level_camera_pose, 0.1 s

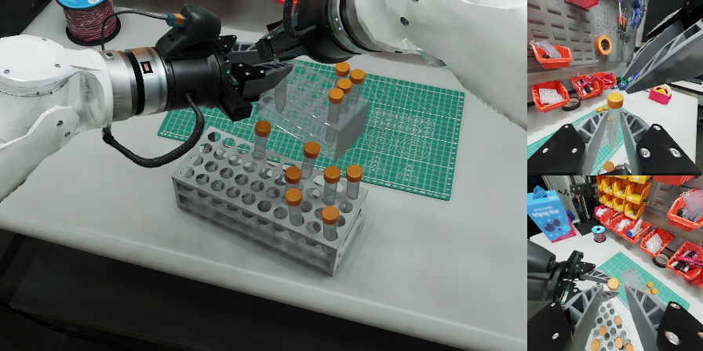R 31 478 541, -36 69 62, 86 0 51, 31. L 17 535 559, 86 28 44, 47 -5 -88, 15. Camera 765, 0 80 60, 100 0 0
R508619385464569562586500551031 L504634390586528544547495412015

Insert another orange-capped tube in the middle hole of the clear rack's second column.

R506622387464569562586500551032 L504634390586528544547495412000
